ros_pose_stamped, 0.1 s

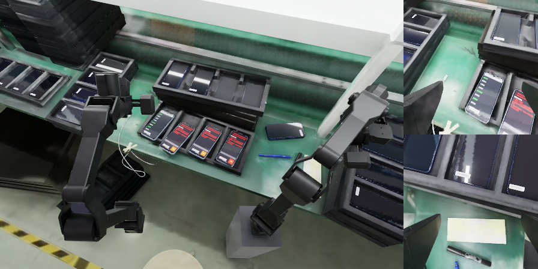R 190 -507 221, -11 -43 -90, -97 24 0, 86. L 356 226 277, 77 -1 -64, -1 -100 -1, 86. Camera -149 -35 866, 53 2 -85, 1 -100 -2
right_pose: {position: {x: 0.1897, y: -0.5075, z: 0.2209}, orientation: {x: 0.600, y: -0.767, z: 0.141, w: 0.179}}
right_gripper: {position: 0.0856}
left_pose: {position: {x: 0.3557, y: 0.2259, z: 0.2772}, orientation: {x: -0.905, y: 0.008, z: -0.424, w: 0.000}}
left_gripper: {position: 0.0860}

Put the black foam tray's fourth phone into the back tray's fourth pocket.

right_pose: {position: {x: 0.1967, y: -0.4735, z: 0.2427}, orientation: {x: 0.628, y: -0.745, z: 0.147, w: 0.170}}
right_gripper: {position: 0.0860}
left_pose: {position: {x: 0.3557, y: 0.2257, z: 0.2772}, orientation: {x: -0.905, y: 0.008, z: -0.425, w: 0.000}}
